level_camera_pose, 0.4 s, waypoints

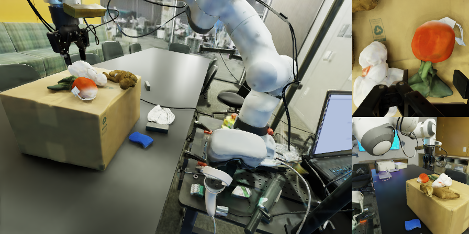R -332 179 629, 8 99 8, -30 10 -95, 64. Camera 566, 8 49 87, 99 -15 0
R417545407508599508470510405064

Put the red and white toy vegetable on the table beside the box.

R413541410500600500465500406064
